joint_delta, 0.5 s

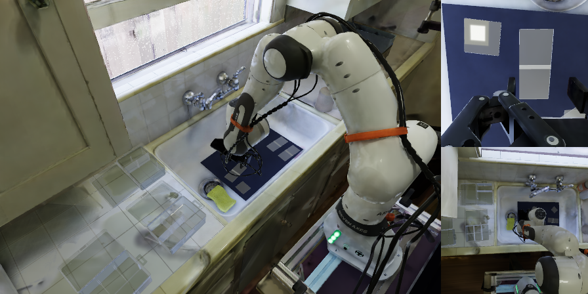R joints -1 48 -2 -123 -3 172 83, 514 -36 -99, -1 -3 -100, 99 11 -1, 61. Camera -49 565 868, 51 -46 -73, -67 -74 0

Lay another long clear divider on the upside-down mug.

R485537512527500522490501
